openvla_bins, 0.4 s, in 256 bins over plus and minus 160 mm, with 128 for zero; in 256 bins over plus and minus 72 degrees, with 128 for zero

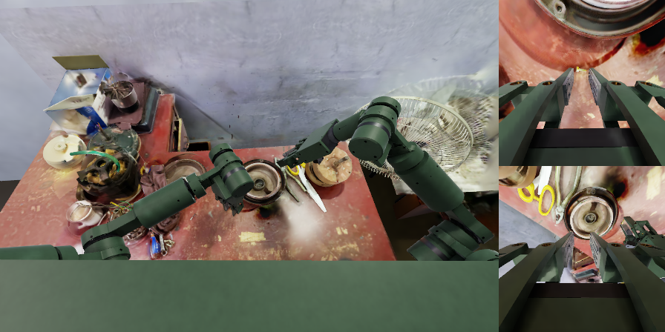R 111 -21 747, -41 24 88, -59 66 -46, 27. L -66 154 840, 0 53 85, 83 47 -29, 25. Base. Head 0 58. Camera 811, 0 -53 -85

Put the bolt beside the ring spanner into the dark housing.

128 128 128 128 128 128 86 129 123 120 128 139 145 76 128 128 128 128 128
